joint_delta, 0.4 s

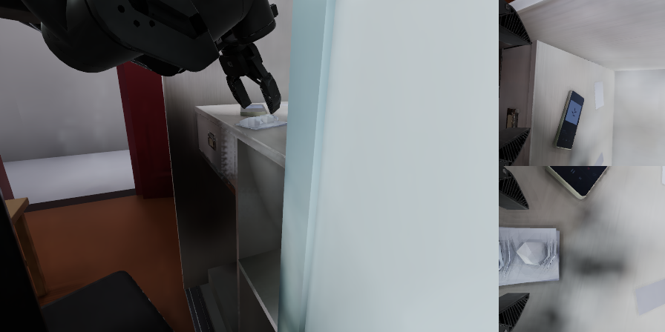R joints 3 -12 8 -127 -90 72 -86, 371 -151 383, 49 -3 -87, -7 -100 -1, 97. L joints 4 87 -69 -148 39 -15 56, 277 182 479, 87 -24 -44, -26 -96 0, 96. Camera -92 -615 483, 63 70 -34, 74 -67 0

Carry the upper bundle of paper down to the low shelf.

R493461528517516468537499 L500500500500500500500499
